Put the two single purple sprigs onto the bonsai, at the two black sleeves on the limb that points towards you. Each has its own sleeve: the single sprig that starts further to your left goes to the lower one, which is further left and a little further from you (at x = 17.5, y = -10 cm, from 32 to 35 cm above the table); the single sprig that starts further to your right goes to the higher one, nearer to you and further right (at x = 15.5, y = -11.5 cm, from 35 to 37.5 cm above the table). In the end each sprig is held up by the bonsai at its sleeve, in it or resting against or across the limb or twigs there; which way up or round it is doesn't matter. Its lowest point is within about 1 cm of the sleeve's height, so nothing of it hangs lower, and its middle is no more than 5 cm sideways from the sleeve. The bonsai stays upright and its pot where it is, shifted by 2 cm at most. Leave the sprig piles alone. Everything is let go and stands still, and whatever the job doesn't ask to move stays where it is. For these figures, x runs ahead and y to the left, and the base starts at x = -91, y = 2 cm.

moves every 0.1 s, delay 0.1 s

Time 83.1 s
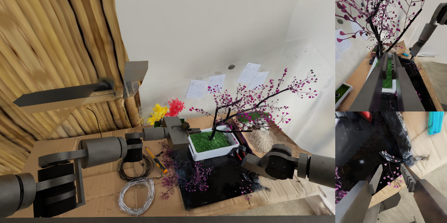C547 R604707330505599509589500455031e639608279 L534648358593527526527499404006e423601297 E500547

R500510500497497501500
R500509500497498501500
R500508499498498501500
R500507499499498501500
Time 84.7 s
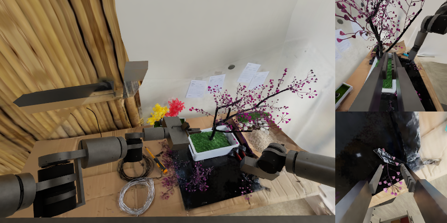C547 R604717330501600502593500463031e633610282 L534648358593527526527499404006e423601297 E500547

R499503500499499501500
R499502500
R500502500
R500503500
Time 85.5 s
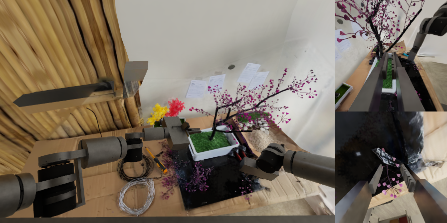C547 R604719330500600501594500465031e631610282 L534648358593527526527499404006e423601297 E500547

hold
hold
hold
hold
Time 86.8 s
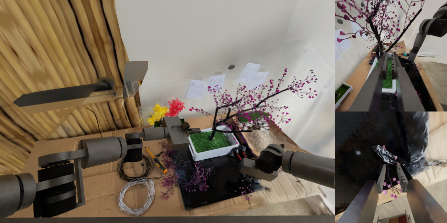C547 R603720329499600500594500465019e630611282 L534648358593527526527499404006e423601297 E500547

R498501498
R498501499
R499502499
R499502499
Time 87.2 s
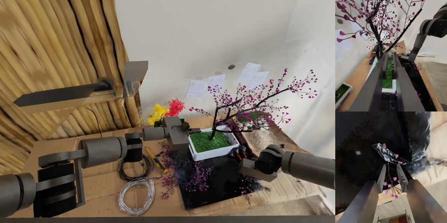C547 R603720329500600500594500465019e630611282 L534648358593527526527499404006e423601297 E500547

R498502499
R498501499
R498501498
R498502498
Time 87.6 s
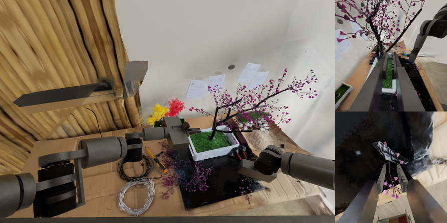C547 R602721328500600500594500465019e630611282 L534648358593527526527499404006e423601297 E500547

R498502498
R499502499
R499502499
R497502499
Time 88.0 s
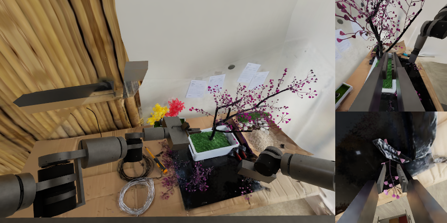C547 R601721328500600500594500465019e629612282 L534648358593527526527499404006e423601297 E500547

R498502499
R498502499
R498502498
R498502498
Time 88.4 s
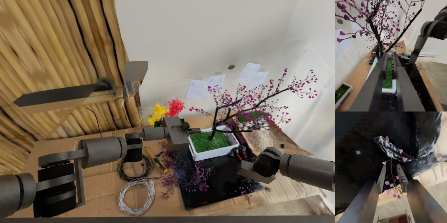C547 R601722327500600500594500465019e629612282 L534648358593527526527499404006e423601297 E500547

hold
hold
R499502500
R499503500
R500503500
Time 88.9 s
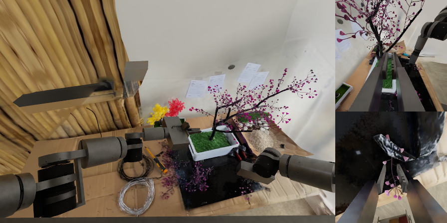C547 R600723327499600500594500465019e628612282 L534648358593527526527499404006e423601297 E500547

R500503499
R499502499
R500503500
R500503500
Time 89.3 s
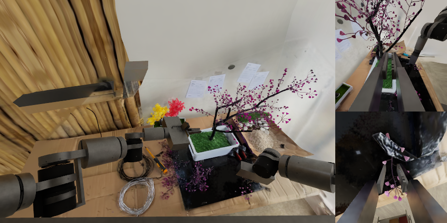C547 R600723327499600500594501465019e628613281 L534648358593527526527499404006e423601297 E500547

R499503500
R499503500
R499503500
R500503500
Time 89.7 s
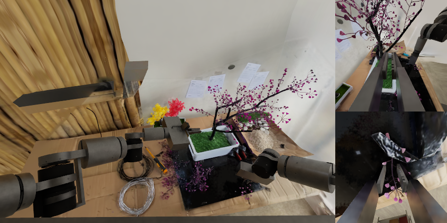C547 R600724327500600500594500465019e627613282 L534648358593527526527499404006e423601297 E500547

R500502500
R500502500
R500503500
R500503500
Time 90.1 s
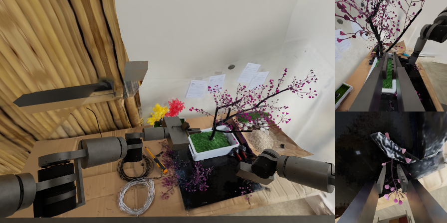C547 R600725327500600500594500465019e626613282 L534648358593527526527499404006e423601297 E500547

R499502500
R499502500
R500503499
R500503499
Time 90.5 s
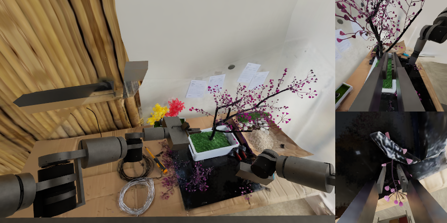C547 R600726327499600500594501465019e626614282 L534648358593527526527499404006e423601297 E500547

R500500500
hold
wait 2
R500500500500500500482
R500500500500500500482
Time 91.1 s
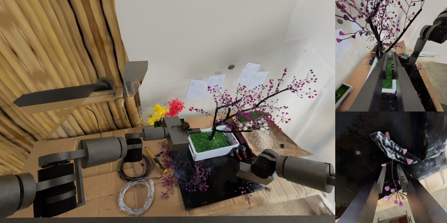C547 R600726327500600500594500465011e626614282 L534648358593527526527499404006e423601297 E500547

hold
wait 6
R499500498
R499499496
R497499493
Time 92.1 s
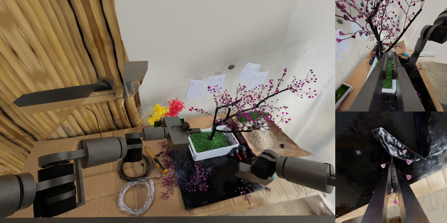C547 R599726326499600500594501466003e626614281 L534648358593527526527499404006e423601297 E500547

R496499489
R497500490
R498498490
R497495489
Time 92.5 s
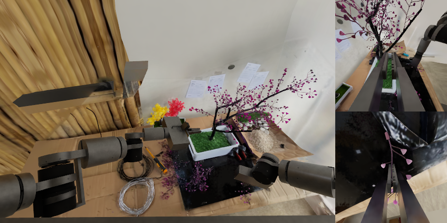C547 R597725322499600500594501466003e629614279 L534648358593527526527499404006e423601297 E500547

R497495490
R497485492
R498474493
R496476500503506499499
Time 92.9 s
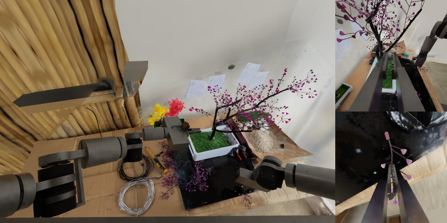C547 R595720317499600500594501466003e633613277 L534648358593527526527499404006e423601297 E500547

R492481506505512499499
R490486509506514499499
R488488511507516499499
R487488511507516499499
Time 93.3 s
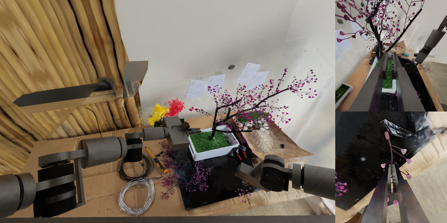C547 R593711320501600508585503448003e636613275 L534648358593527526527499404006e423601297 E500547

R487489511507516499499e488512494
R487489511507516499499e486512494
R486488510507517499499
R487487511507517499499
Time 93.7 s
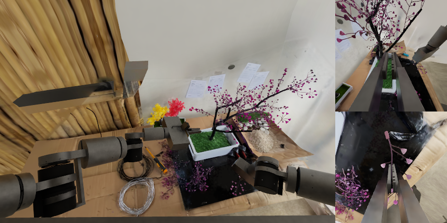C547 R588706325506598518568508427003e631617273 L534648358593527526527499404006e423601297 E500547

R487488510507516499499
R491484507509515500499
R496480504510515501499
R499479501509515501499
